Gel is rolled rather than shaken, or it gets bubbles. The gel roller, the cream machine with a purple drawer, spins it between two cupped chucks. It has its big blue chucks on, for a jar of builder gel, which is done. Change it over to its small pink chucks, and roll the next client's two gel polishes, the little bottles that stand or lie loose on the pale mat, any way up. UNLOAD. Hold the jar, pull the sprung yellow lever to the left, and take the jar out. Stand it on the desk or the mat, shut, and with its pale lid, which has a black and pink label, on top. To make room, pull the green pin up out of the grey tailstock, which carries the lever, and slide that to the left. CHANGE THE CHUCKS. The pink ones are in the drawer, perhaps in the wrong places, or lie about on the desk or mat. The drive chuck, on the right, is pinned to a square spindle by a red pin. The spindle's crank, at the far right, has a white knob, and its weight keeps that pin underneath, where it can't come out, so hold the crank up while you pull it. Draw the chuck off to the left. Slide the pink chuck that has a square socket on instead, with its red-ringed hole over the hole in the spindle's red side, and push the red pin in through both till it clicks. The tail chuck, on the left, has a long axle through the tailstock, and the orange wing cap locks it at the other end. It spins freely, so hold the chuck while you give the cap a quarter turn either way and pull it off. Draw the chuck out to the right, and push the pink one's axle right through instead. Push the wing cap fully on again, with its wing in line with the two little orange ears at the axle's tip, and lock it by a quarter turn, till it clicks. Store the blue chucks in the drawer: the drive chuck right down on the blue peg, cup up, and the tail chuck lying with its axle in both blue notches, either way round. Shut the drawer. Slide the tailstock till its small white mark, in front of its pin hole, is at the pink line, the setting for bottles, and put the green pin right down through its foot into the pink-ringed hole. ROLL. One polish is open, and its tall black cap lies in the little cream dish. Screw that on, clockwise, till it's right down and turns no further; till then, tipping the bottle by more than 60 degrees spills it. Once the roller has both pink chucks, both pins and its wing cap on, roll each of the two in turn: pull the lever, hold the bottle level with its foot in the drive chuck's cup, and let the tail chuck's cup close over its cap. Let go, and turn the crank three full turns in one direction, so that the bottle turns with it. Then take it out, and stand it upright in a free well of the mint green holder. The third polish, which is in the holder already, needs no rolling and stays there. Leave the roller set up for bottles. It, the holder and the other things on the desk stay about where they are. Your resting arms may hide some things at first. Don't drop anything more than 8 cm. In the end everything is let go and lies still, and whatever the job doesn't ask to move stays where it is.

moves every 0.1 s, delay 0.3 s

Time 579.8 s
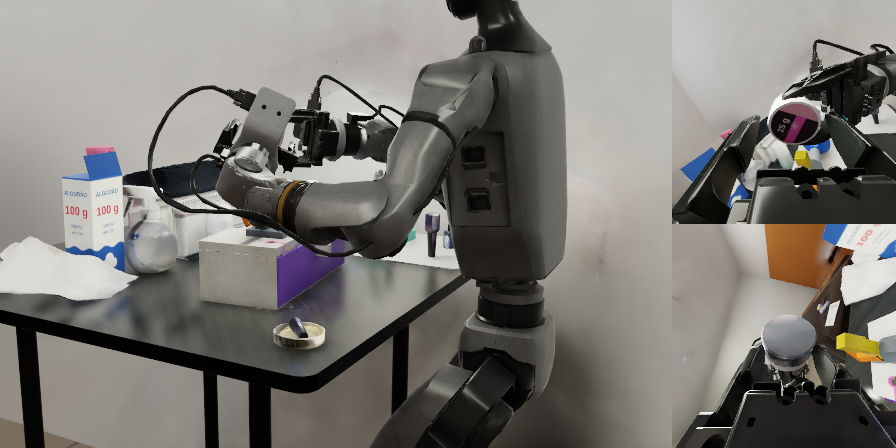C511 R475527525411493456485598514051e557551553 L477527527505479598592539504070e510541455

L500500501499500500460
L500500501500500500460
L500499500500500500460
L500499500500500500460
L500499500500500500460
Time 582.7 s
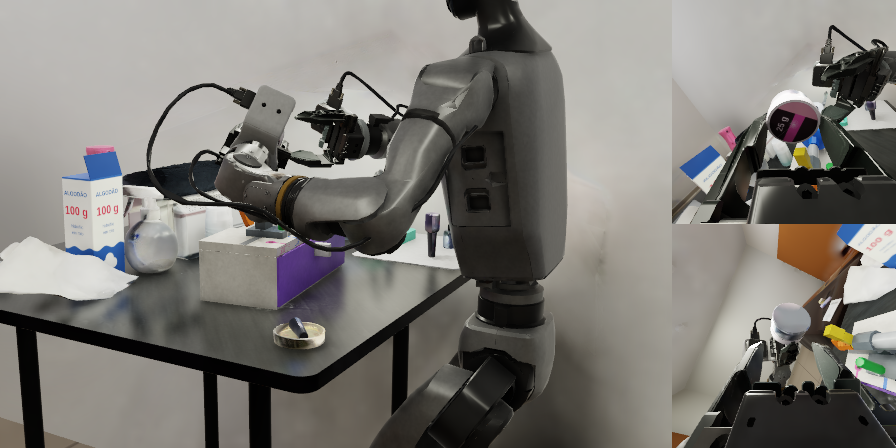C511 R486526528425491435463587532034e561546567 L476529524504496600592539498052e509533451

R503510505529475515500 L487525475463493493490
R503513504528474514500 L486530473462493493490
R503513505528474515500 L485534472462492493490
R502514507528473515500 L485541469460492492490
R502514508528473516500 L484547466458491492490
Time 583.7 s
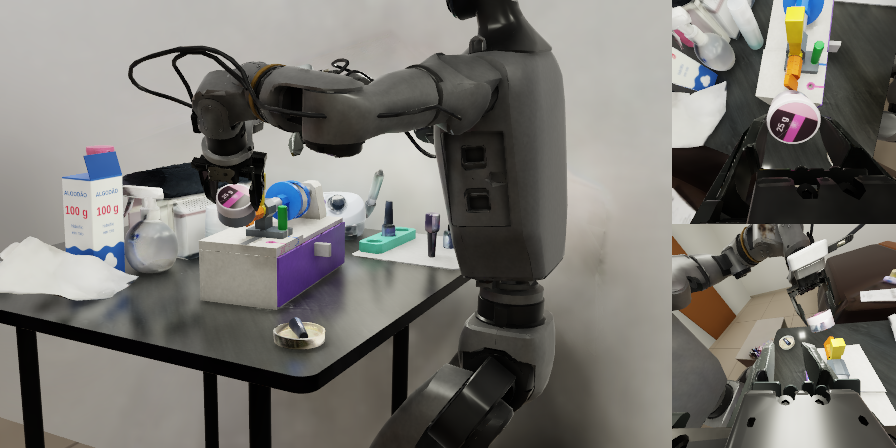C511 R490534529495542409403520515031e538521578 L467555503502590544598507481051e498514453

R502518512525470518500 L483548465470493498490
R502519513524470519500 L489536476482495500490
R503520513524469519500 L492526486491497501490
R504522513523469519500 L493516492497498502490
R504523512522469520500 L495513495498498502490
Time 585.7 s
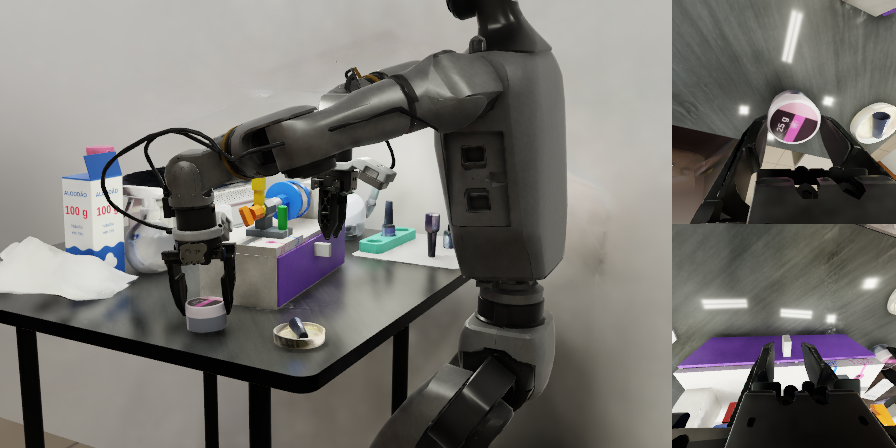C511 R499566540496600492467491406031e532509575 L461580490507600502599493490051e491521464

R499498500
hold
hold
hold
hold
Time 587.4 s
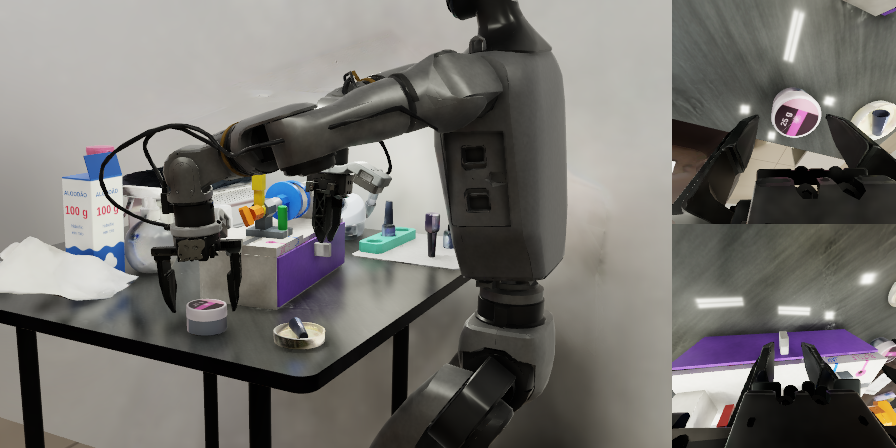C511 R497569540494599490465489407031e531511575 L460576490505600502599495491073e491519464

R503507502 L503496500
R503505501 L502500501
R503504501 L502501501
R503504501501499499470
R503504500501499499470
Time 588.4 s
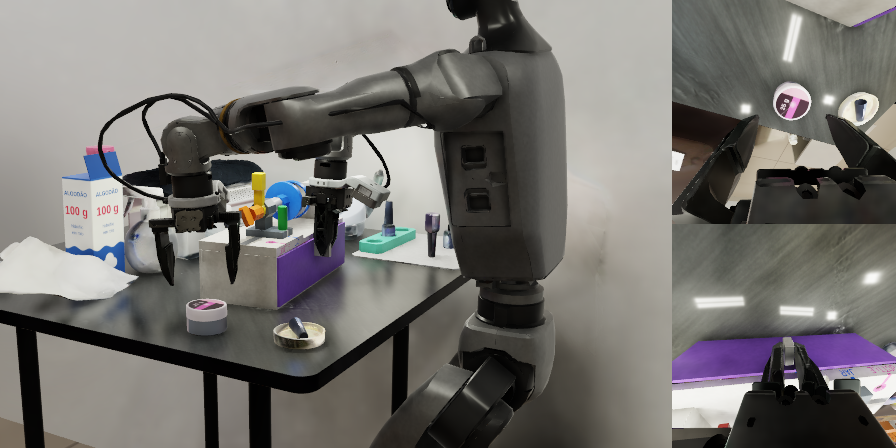C511 R497573540494600492465491407011e531513574 L460570490506600502599494490073e491516463

R502503498
R502503498
R502503498
R502503498
R502503498
R502503498
R502503498
R510502495499499498490
R517502492498499496490
R527502489497499493490
R533502487496499491490
R536502486496499491490
R536502486496499491490
R537501486496499491490
R537501485496499490490
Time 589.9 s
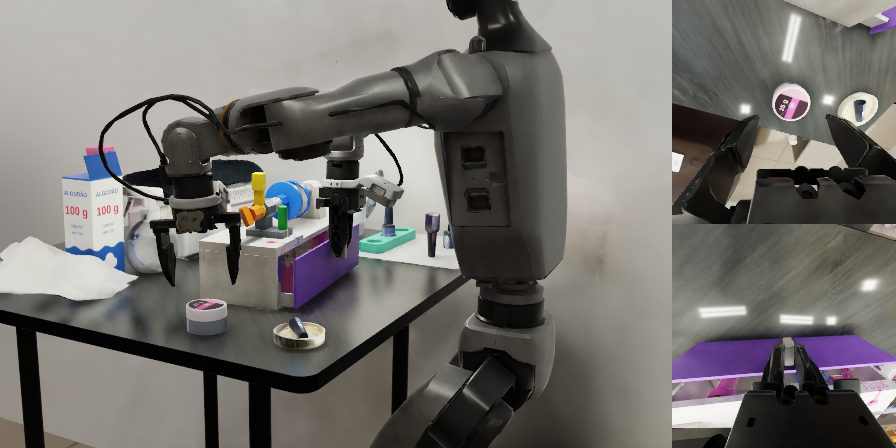C511 R507573537501599489465490407012e533514576 L460570490506600502599494490073e491516463

R539501485496498490490
R539501485496498490490
R534501487496498491490
R529501489496499492490
R520502493497499494490
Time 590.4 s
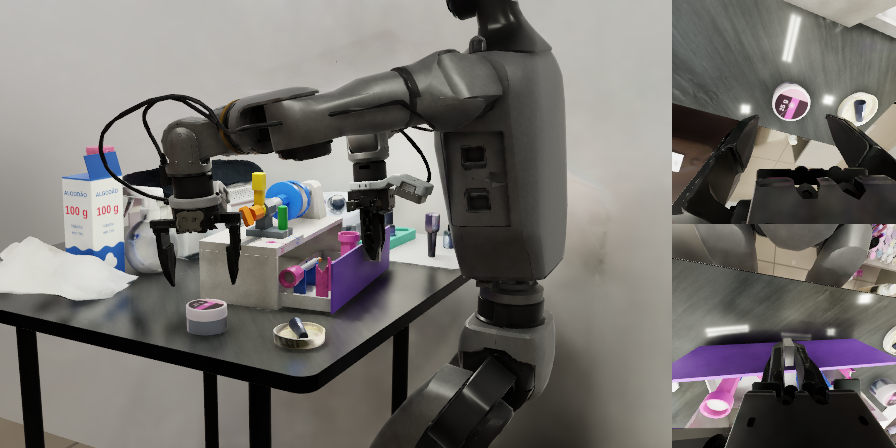C511 R518573533509599487465491407011e536516578 L460570490506600502599494490073e491516463

R514502495498499495490
R511502496498499495490
R510502496498499496490
R510502497498499496490
R509502497498499497490
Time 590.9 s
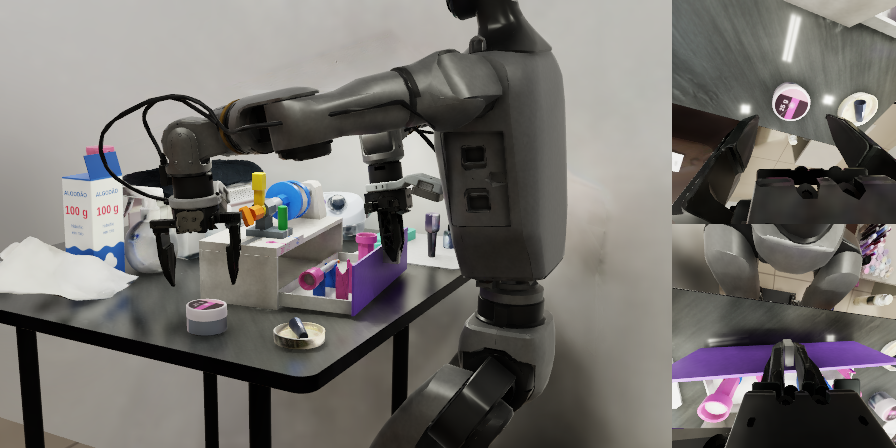C511 R523572531513598485465491407011e537517579 L460570490506600502599494490073e491516463

R508502497499499497490
R507502497499499497490
R507502498499499497490
R507502498499499497490
R506502498
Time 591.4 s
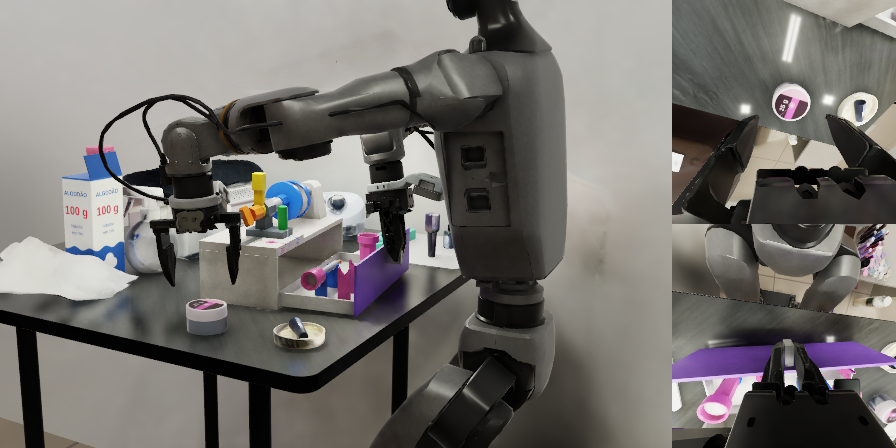C511 R524572531514598485465491407011e537517579 L460570490506600502599494490073e491516463

R506502498
R506502498499499498518 L506495507509499504460
R506502498499499498518 L512489514518498509460
R502490500500499499513 L521481526530496512469
R496477501 L524475535536495514488
R488468516496508502505 L526469542539491513500
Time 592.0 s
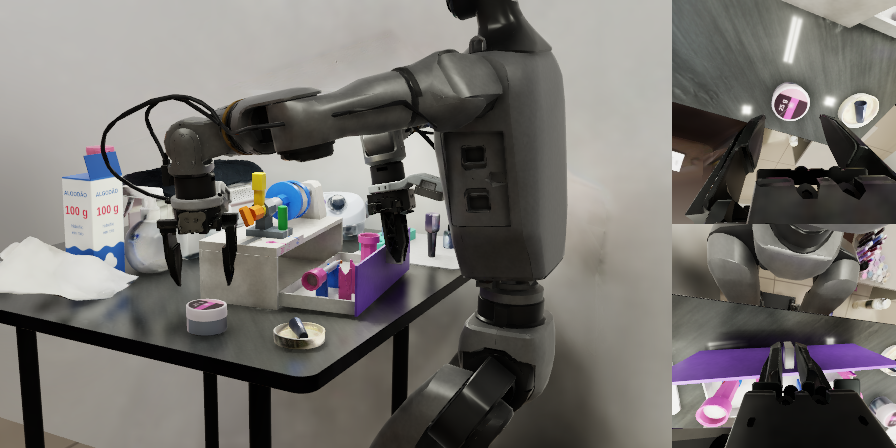C511 R525573530517597484465491407026e538516580 L462570490502600509600499492040e494515458

R484467530493516503505e527472522 L525465547541488512500
R479473547489525505500e544476526 L524464550539482508500
R477480553485529506500 L522463549537478506500
R474485559483534507500 L521466547531472503500
R472485560484535508500 L522473540524468499500
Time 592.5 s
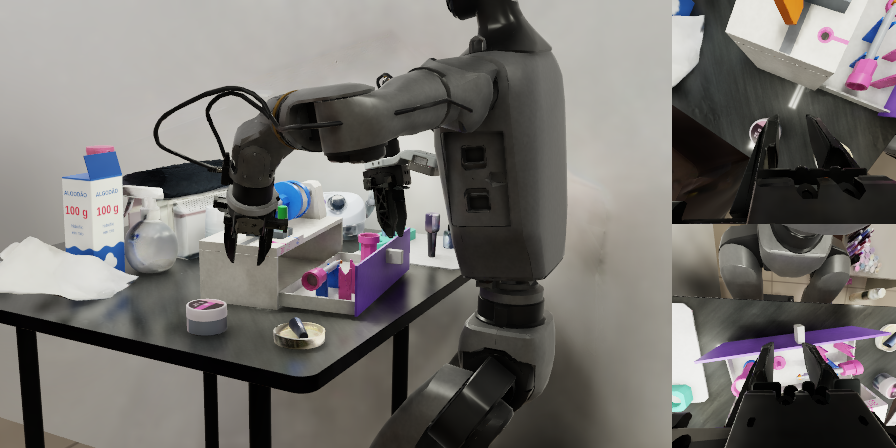C511 R521563540512596476450485415032e545510585 L475564504480582554598514514028e505517446

R470486560484536509500 L523483533515465496500
R469486561484537509500 L525493526508464493500
R469487559485538510500 L524503517501471491500
R469488558485538510500 L519509509497478491500
R469492549485538510500e501517499 L512511500495488494500
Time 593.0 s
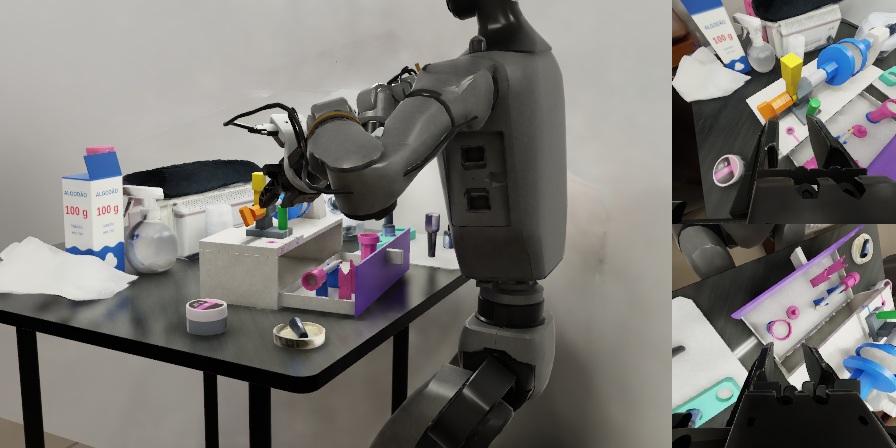C511 R511559566486587453416465459032e559508590 L481549524444555562576504564028e506531450

R469494543485539510500e502518498 L508509498496495496500
R474497528488532509500 L504506497497499498500e495492497
R478497515491525508500 L504503500e494490496
R486497506495514505500 L505504500
R493496504498507503500 L507504502
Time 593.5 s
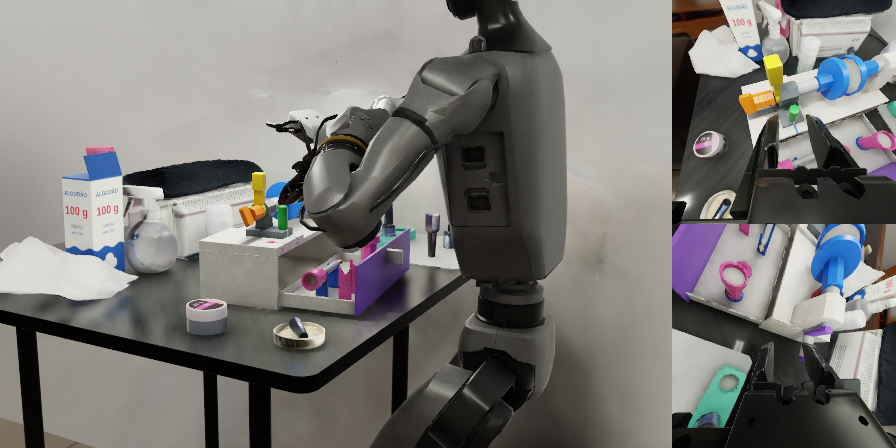C511 R499560584451573453413453518032e561513589 L484550527436559549562502578028e502540463

R496494505501503502500 L503502500
R497495504
R498495505
R498495505
R498496504
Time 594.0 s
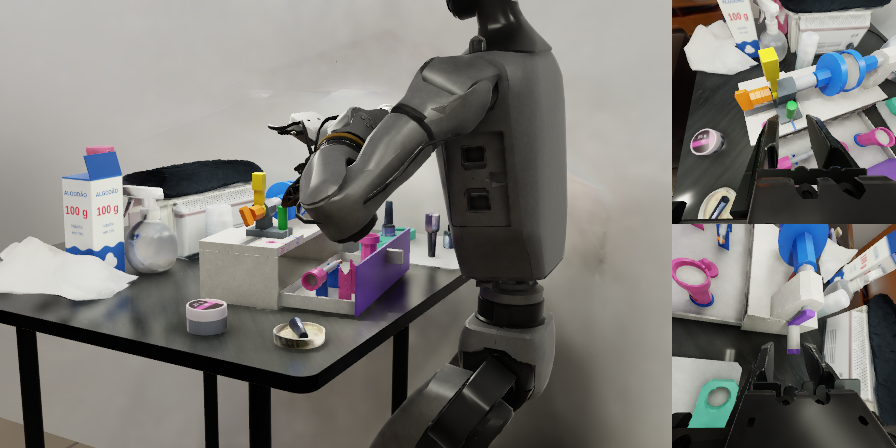C511 R496560584443569455418452530032e562515589 L485551527438561549563501578028e501538463

R499497503
R499498502
hold
hold
hold
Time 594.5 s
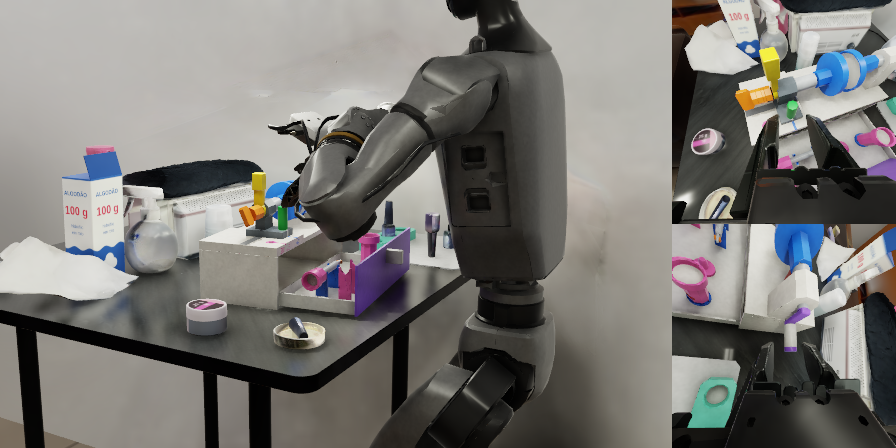C511 R496559585442569457418451530032e562515589 L485551527438561549563501578028e501538463

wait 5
L497504503
L495507505
L490511507
L489514508498500500500
L490513507
L492510506
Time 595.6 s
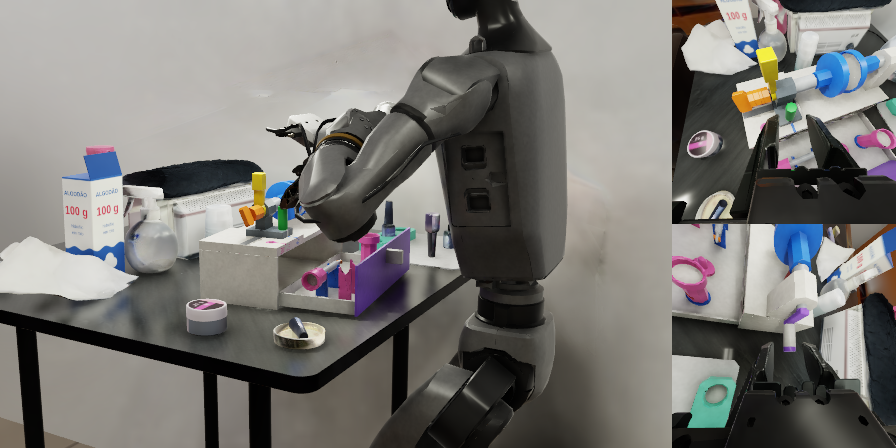C511 R496559585442569457418451530032e562514589 L484553528438560550563500578028e501538463

L495505503
L497502502
hold
hold
L499500500500500500472
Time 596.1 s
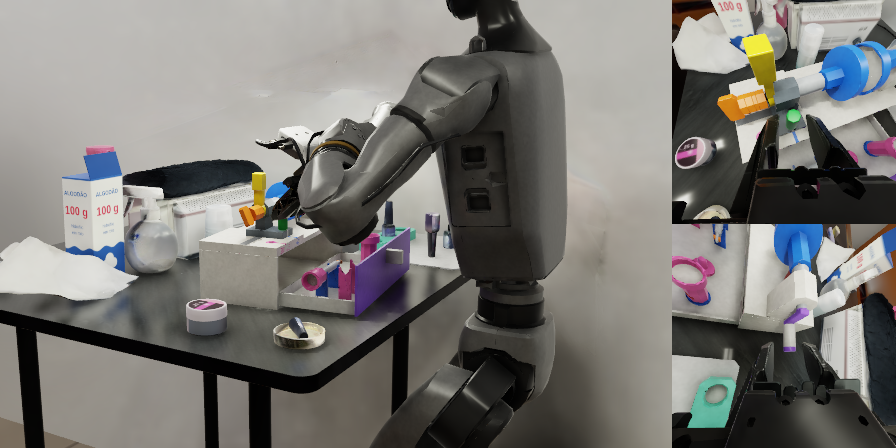C511 R496559585442569457418451530032e562514589 L481557531439562549563501578028e501539464

L499499500500500500472
L499499500500500500486
L499499500500500500487
L499500500500500500487
L500500500500500500487
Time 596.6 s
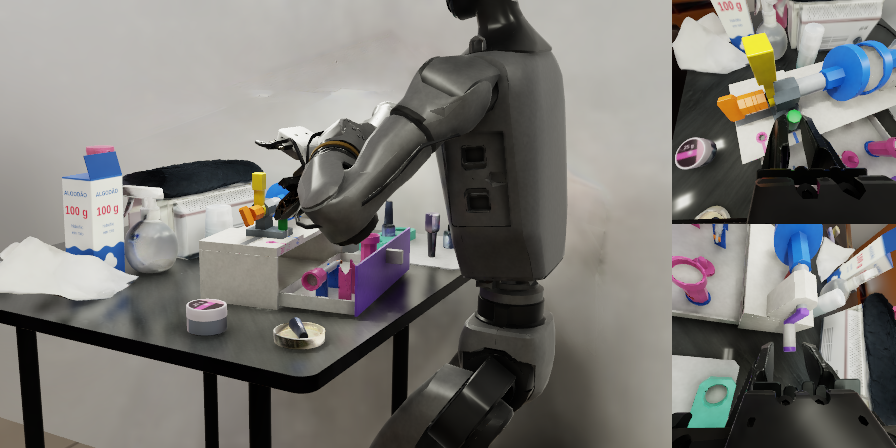C511 R496559585442569457418451530032e562514589 L481557531439562549563502577013e501539465

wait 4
L500495500
L500490500
L500489500
L500490500
L500494500
L500497499
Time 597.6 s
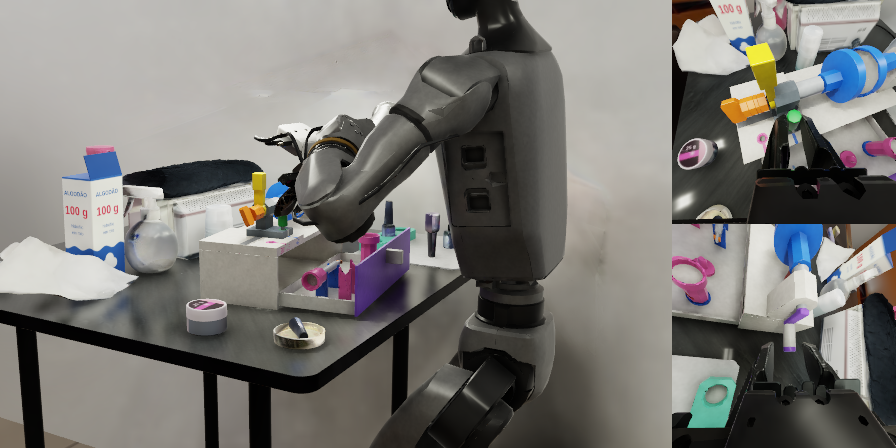C511 R496559585442569457418451530032e562514589 L481554531439562549564501577013e500538465

L497498493
L495499487
L492500480
L491500478
L493499481
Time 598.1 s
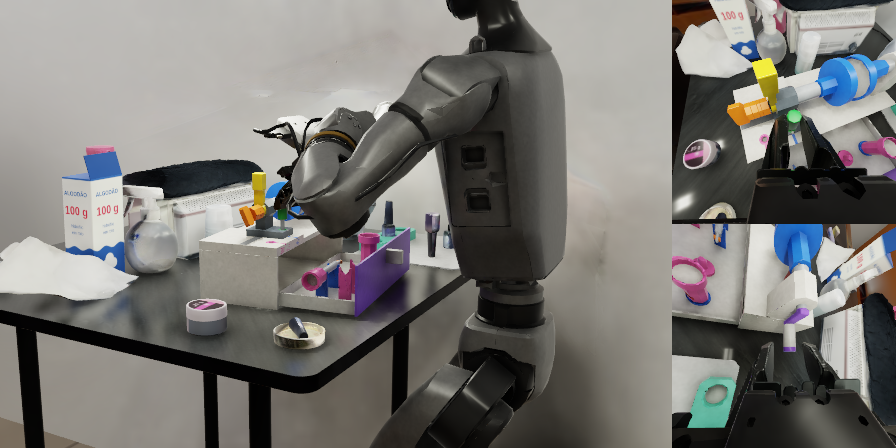C511 R496559585442569457418451530032e562514589 L481553529439562550564501577013e500536463

L495498487
L497498494
L498499497
L499500498
L499501498
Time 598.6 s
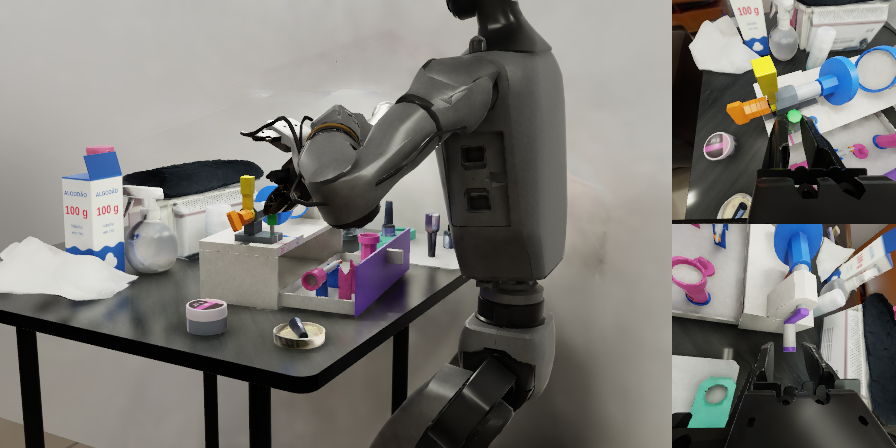C511 R496559585442569457418451530032e562514589 L478553522439562549564501577013e502532455

L499501498
L499501498
hold
hold
hold
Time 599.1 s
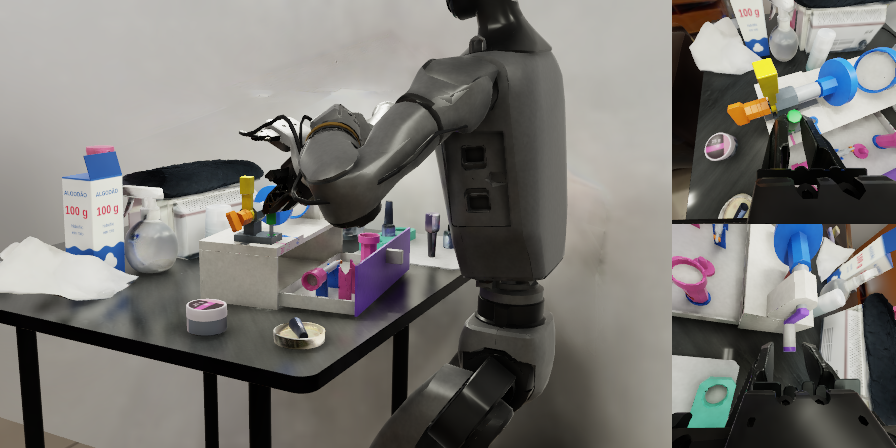C511 R496559585442569457418451530032e562514589 L478553522439562550564501577013e503532454

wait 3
L500503499
L500505499
L500504499
L500503500
L500502499
L499502498
L499502498
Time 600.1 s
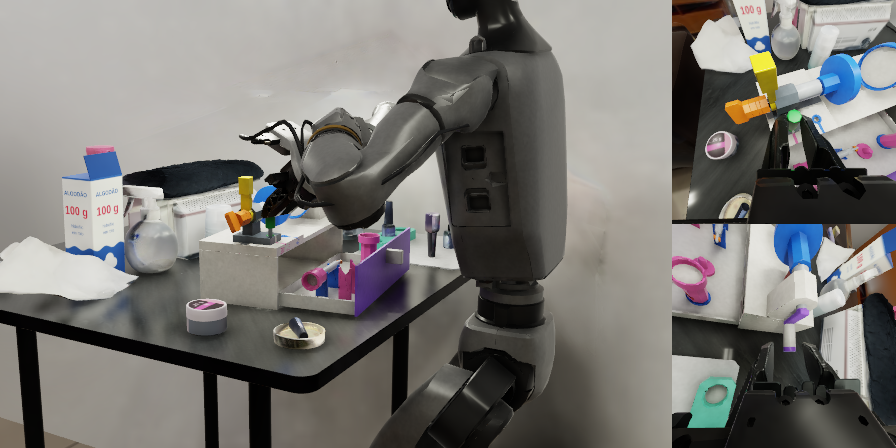C511 R496559585442569457418451530032e562514589 L478554521439562549563502577013e504532453

L499502498
L499504500
L500506501
L500508501
L500508500
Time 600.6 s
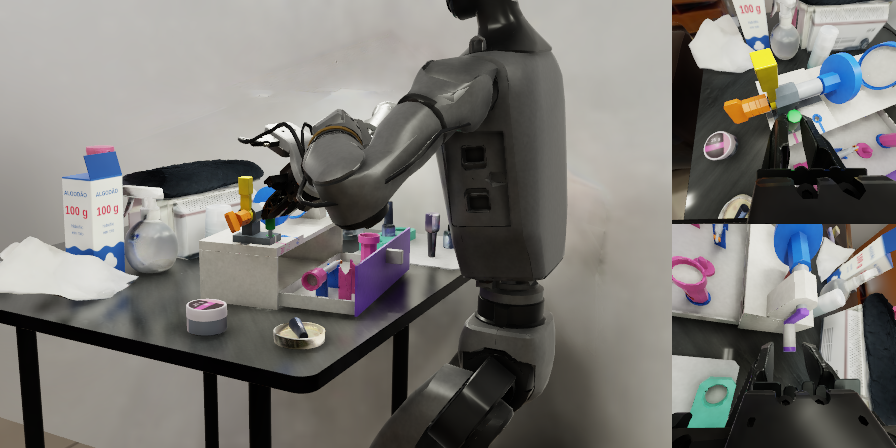C511 R496559585442569457418451530032e562514589 L478555521439561550564501577013e504532452

L500507500
L500507500
L500505500
L500500500
L500500500500500500490
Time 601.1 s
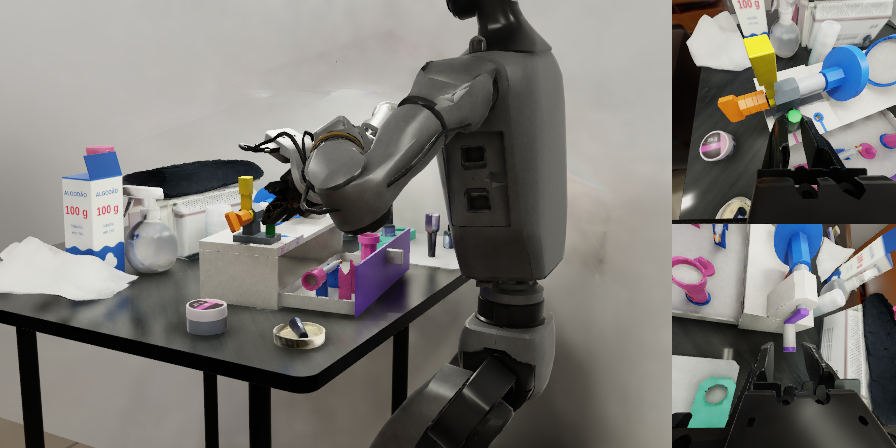C511 R496559585442569457418451530032e562514589 L478557521439561550564501577013e505533453

hold
hold
hold
L500501500500500500515
L500501500500500500515
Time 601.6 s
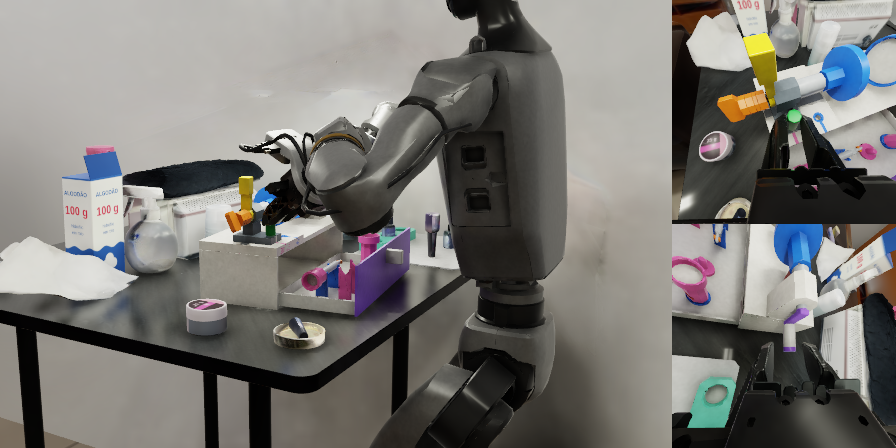C511 R496559585442569457418451530032e562514589 L478557521439561550564501577013e505534453

L500501500500500500512
hold
hold
hold
hold
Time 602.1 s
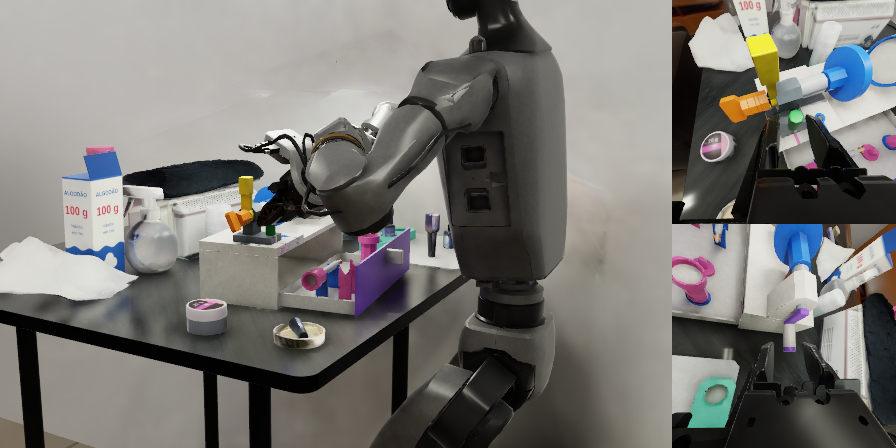C511 R496559585442569457418451530032e562514589 L477557521438561550563502577027e505533452

L505489498
L509478494
L521466511507512502526
L529461530513522505526
L539473545511532506514
L545489549506537507500
L549512547497540505500
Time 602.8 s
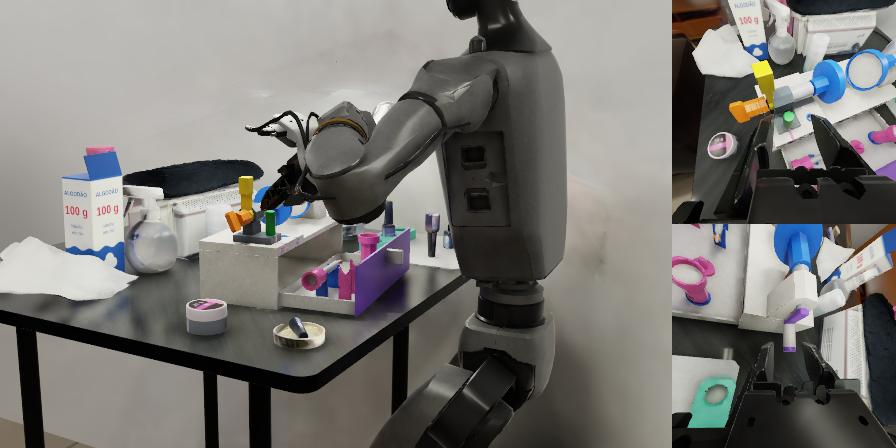C511 R496559585442569457418451530032e562514589 L482547524442555560571499570052e503531454

L548526542490539503500
L547539538484538500500
L547547534481536498500
L536543523483528498500
L525536515486520499500
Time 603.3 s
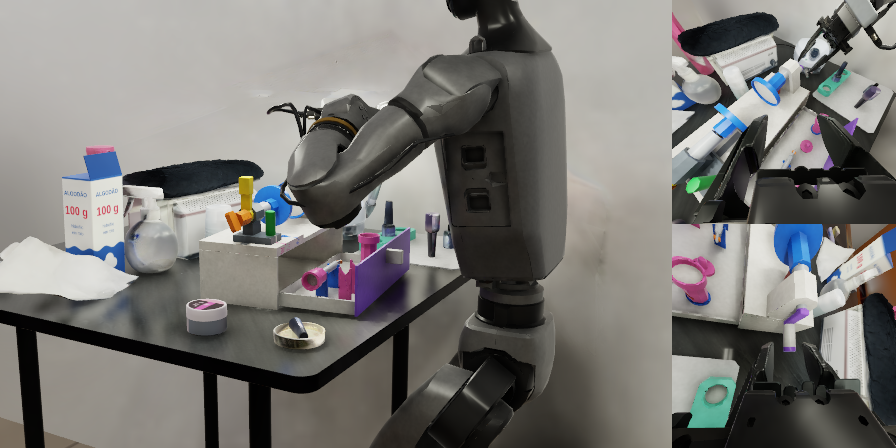C511 R496559585442569457418451530032e562514589 L503548546484553583598502518053e497534467

L512520506492511500500
L505509503496505500500
hold
hold
L501497501
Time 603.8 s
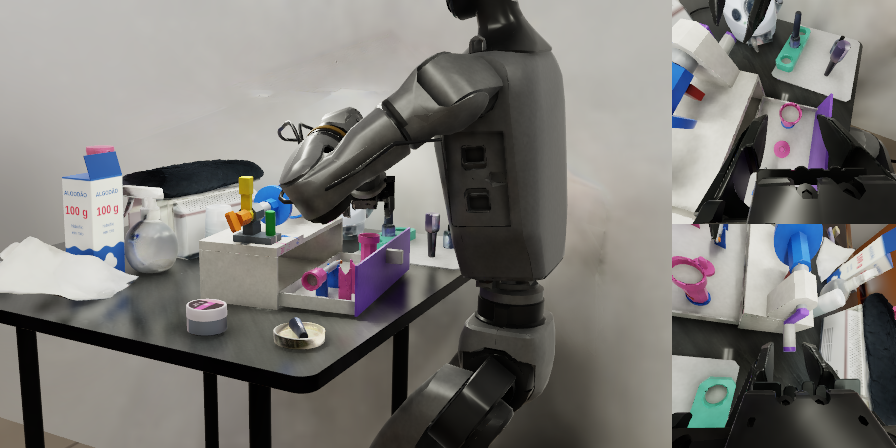C511 R496559585442569457418451530032e562514589 L514562553509567574599499489053e494536480

L501497501
L501498501
hold
hold
hold
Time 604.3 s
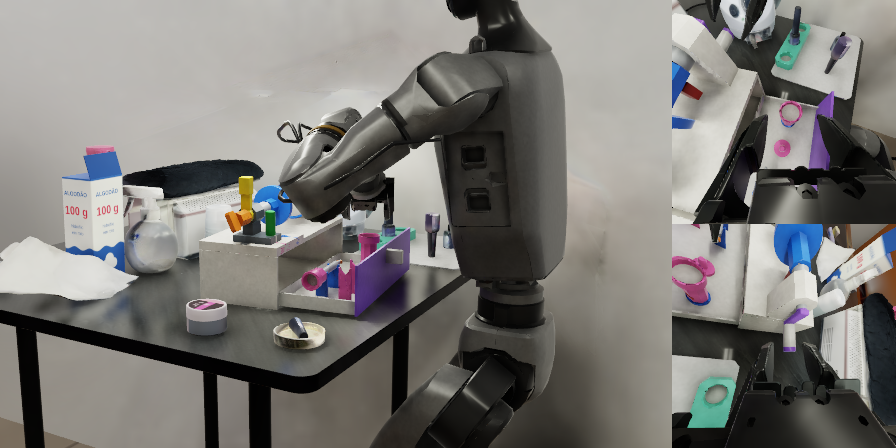C511 R496559585442569457418451530032e562514589 L514562553509567574599499489053e494536481

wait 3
L501507503
L501514507
L500522511500499501500
L501527512500500502500
L501524510
L500519507
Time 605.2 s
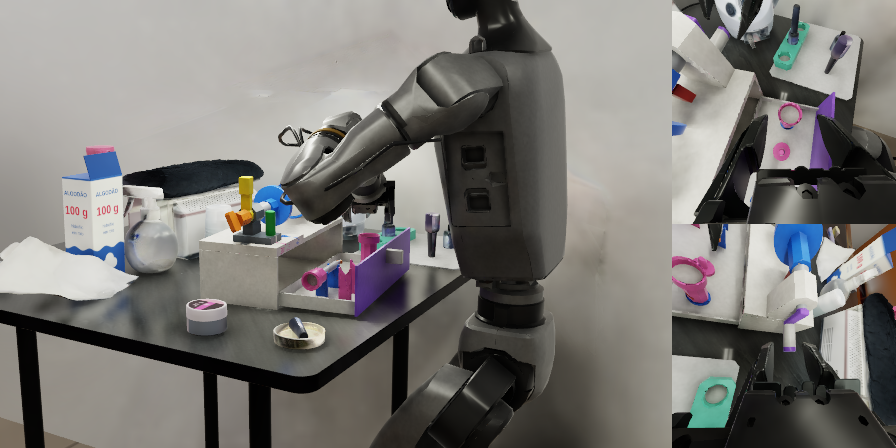C511 R496559585442569457418451530032e562514589 L514565555509567574599499488053e495537482

L500511503
L501506501
L501502500
hold
L501501500500500500460
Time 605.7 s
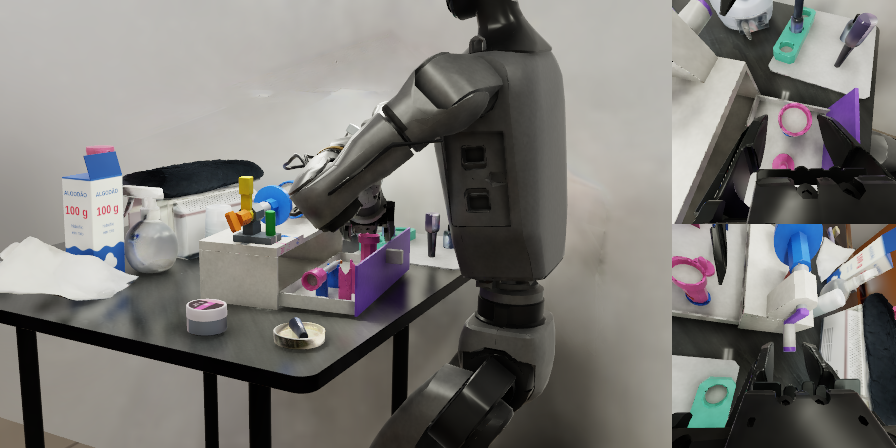C511 R496559585442569457418451530032e562514589 L514572558508567573599501488053e497539483

L501501500500500500460
L501501500500500500461
L501501500500500500467
L501501500500500500467
L501501500500500500467
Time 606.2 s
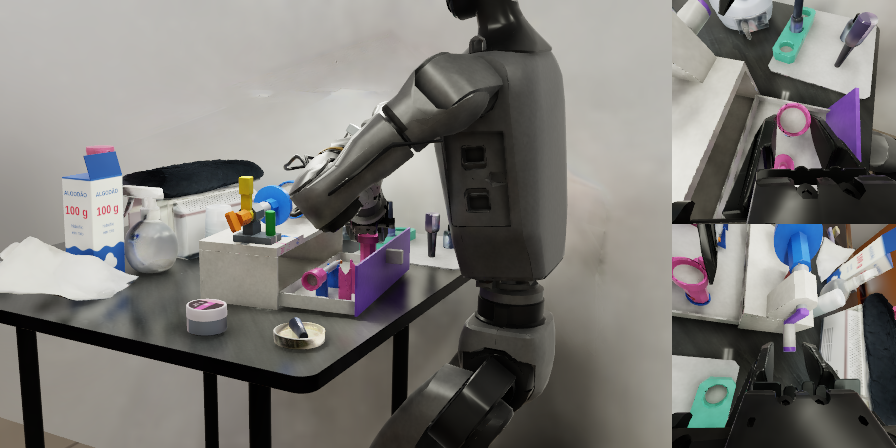C511 R496559585442569457418451530032e562514589 L514572558508567573599501488033e497539483

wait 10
L500496499
L500491499
L500482499
L500473501
L496471491502507508490
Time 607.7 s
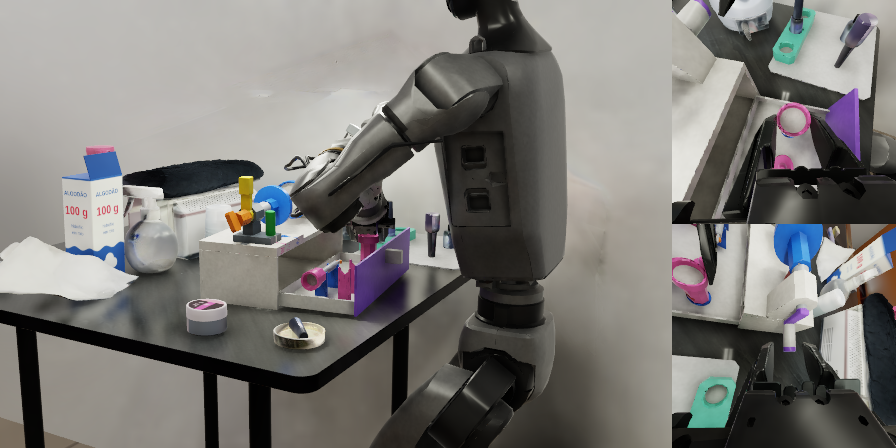C511 R496559585442569457418451530032e562514589 L515571558508568573599501488033e496539483

L493471481502514517490
L489477470503522526490
L490482467503527530490
L487487465503528533490
L491486467503530533490
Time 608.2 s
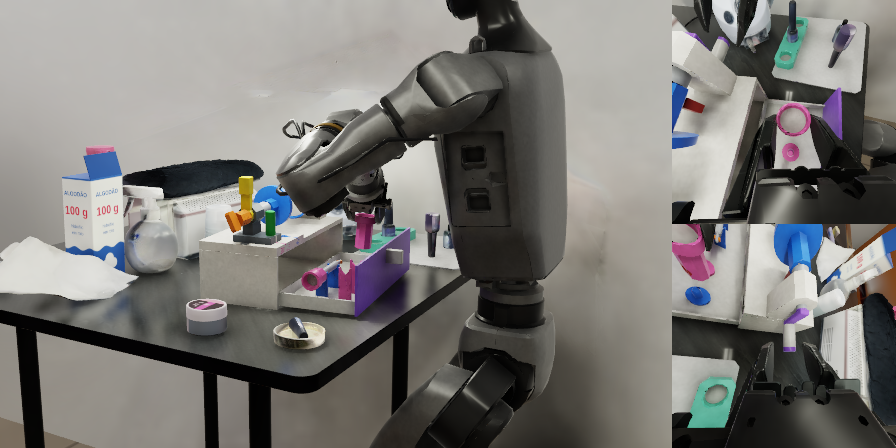C511 R496559585442569457418451530032e562514589 L513561552508568573595517474033e492531479

L490487467503530534490
L490489467502530534490
L490491466501530534490
L490492466500531534490
L489495466498531534490
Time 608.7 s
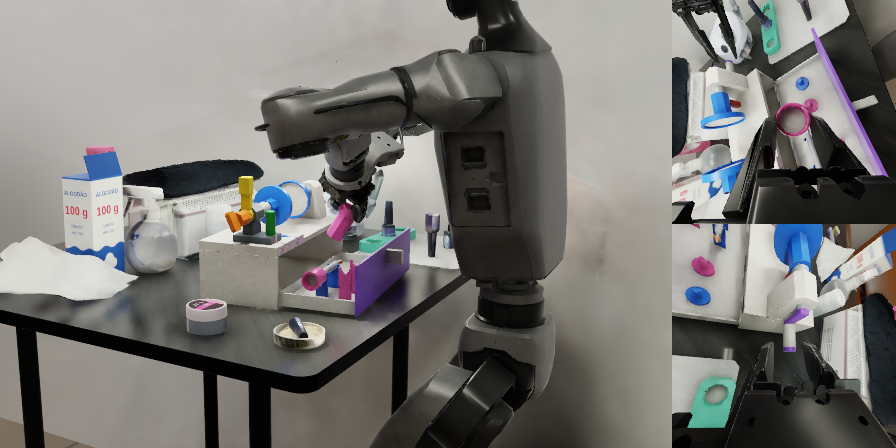C511 R496559585442569457418451530032e562514589 L505556535502571571558557441033e492513462

L488497466497531534490
L485500465496530534490
L483501465495530534490
L481505464494530533490
L479507463493529533490
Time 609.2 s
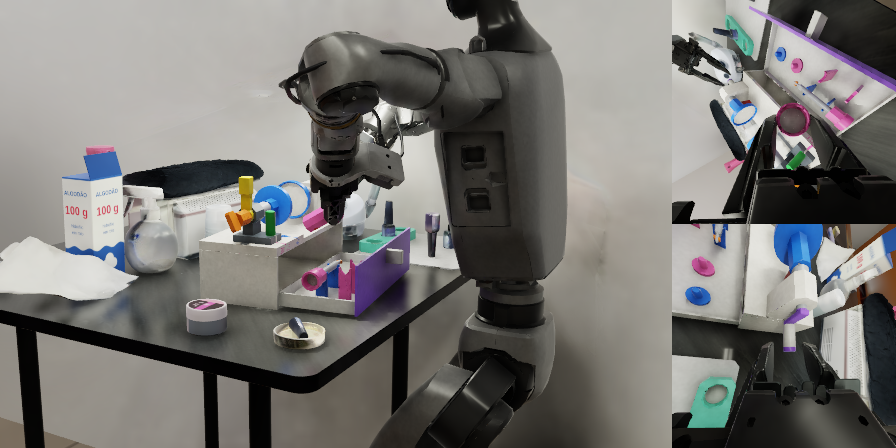C511 R496559585442569457418451530032e562514589 L498554519495572569494569428033e504501447

L475512463491529532490
L472515464490530532490
L467524465488531529490
L463531465487532527490
L466532473488526519490
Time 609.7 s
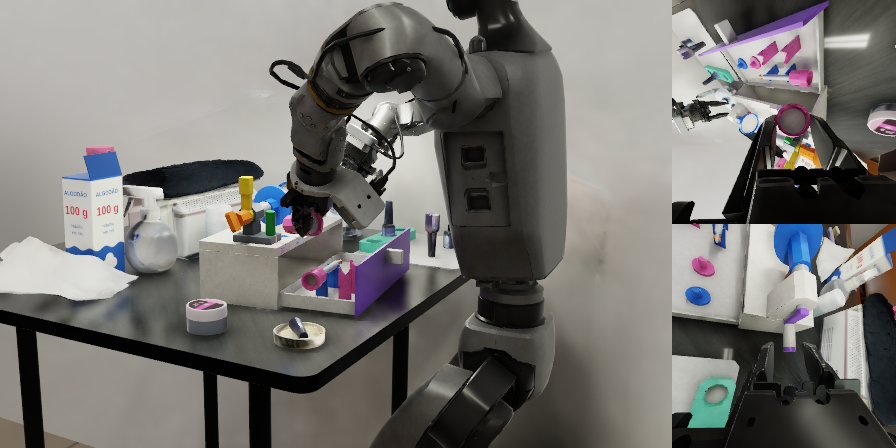C511 R496559585442569457418451530032e562514589 L490557505491575565433544440033e511497443

L469528480490520513490
L480515488495510507490
L487505491497503505490
L493499494
L494498496
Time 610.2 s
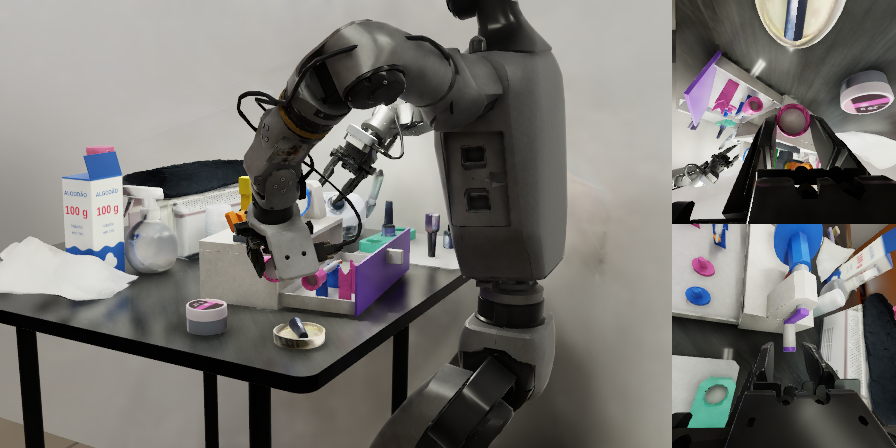C511 R496559585442569457418451530032e562514589 L479570496496583556407517468033e507501445

L494498496
L495498496
L496498498
L497499499
L498499500
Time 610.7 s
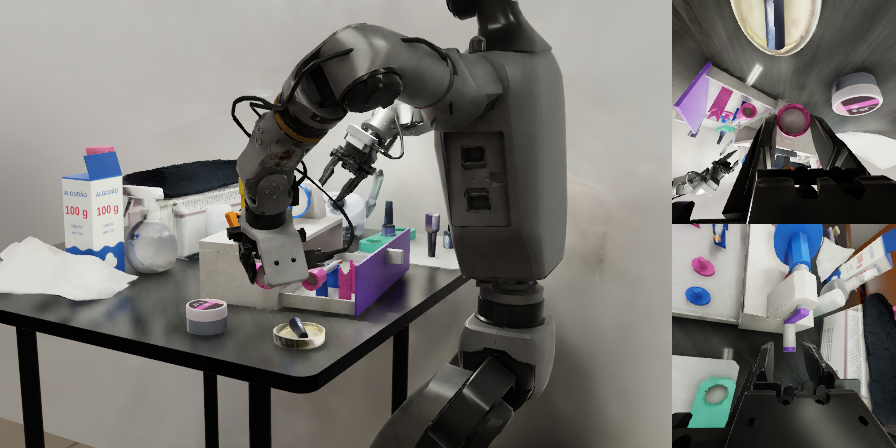C511 R496559585442569457418451530032e562514589 L478570495494583555406515468033e506501445

hold
hold
hold
hold
hold
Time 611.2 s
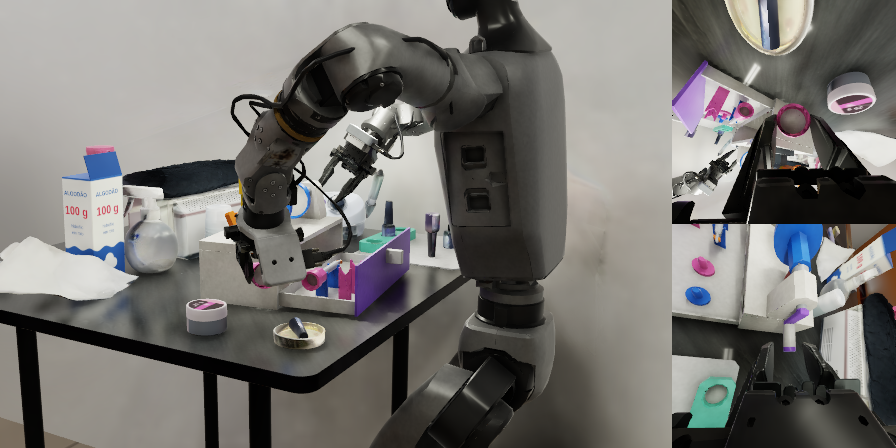C511 R496559585442569457418451530032e562514589 L478569494494583555407514467033e506502445

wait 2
L500504500500499499490
L499509500
L499514501
L499517501501499498490
L499518500
L498518499500499498490
L498518499
L498519500
L498515499500500499490
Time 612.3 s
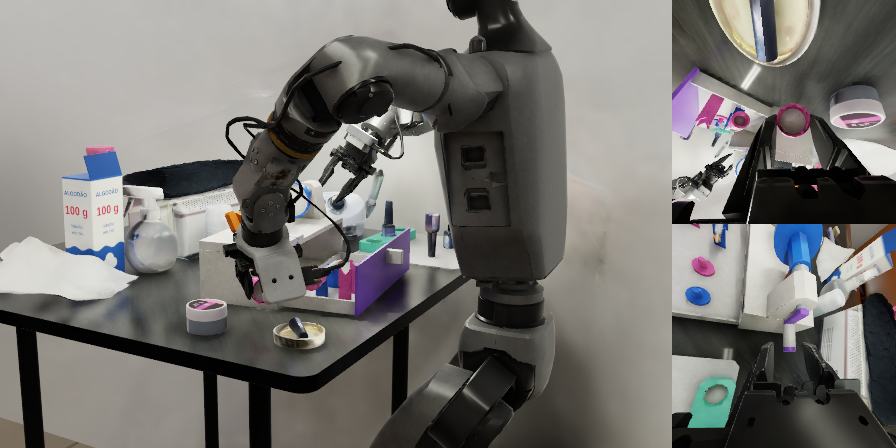C511 R496559585442569457418451530032e562514589 L477577495495583556408518466033e503505447

L498512499
L499506499
L501504500
L502502499
L502502499
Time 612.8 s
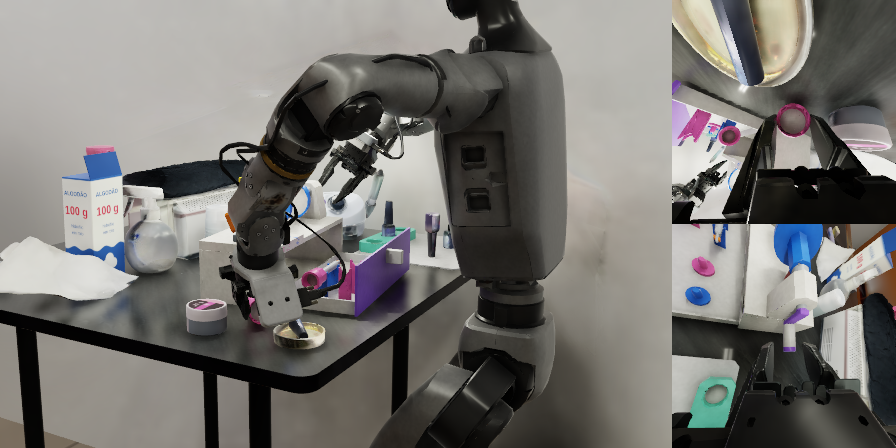C511 R496559585442569457418451530032e562514589 L476582495496583556408518466033e501509448

L502502500
L502502499
L502501499
L502501499
L502501499
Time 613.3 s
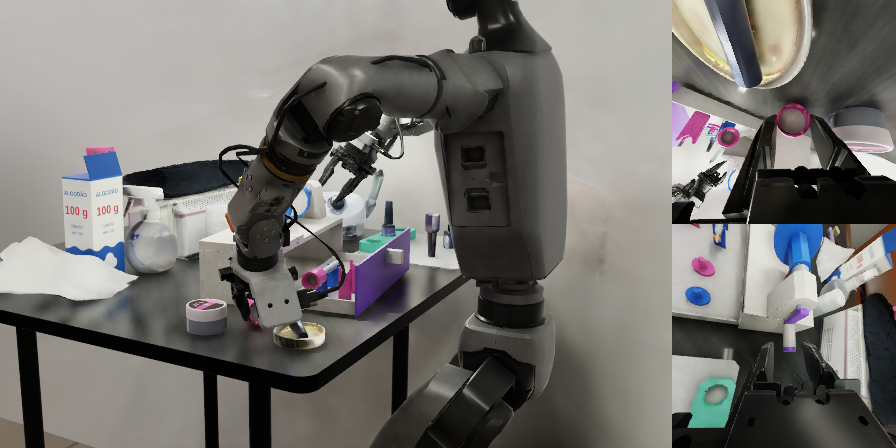C511 R496559585442569457418451530032e562514589 L476582495496582557408518466033e501509448

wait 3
L501501499499499499514
L500501499499499499513
L500500500500499500510
L497497503
L497497503
L498498502
